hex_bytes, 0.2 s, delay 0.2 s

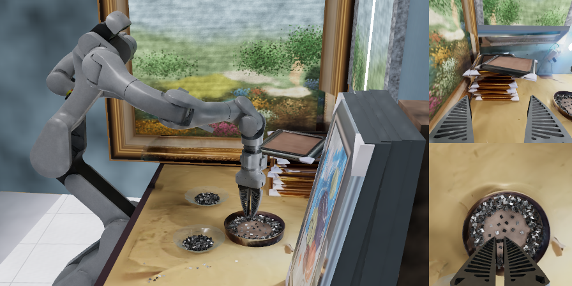R 128 852 1602, 0 100 -1, 87 0 -49, 14. L -6 663 2034, 92 37 -11, -11 -1 -99, 119. Camera 924, 0 34 94, 100 0 0

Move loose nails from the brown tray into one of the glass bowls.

8796ED7FD7FF8007FDE65800800800800800800033
